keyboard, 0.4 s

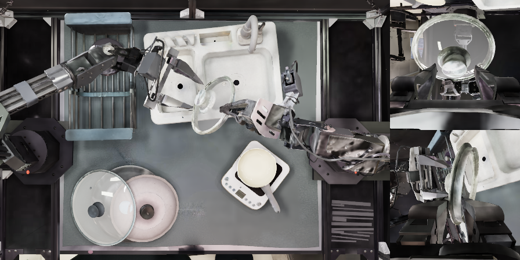R 76 675 55, -72 61 33, 55 79 -27, 15. L 3 707 98, 90 17 -39, 38 8 92, 55. Camera 959, 1 100 2, 100 -1 0

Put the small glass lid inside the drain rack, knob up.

R> x15 L> d11 f5 s5
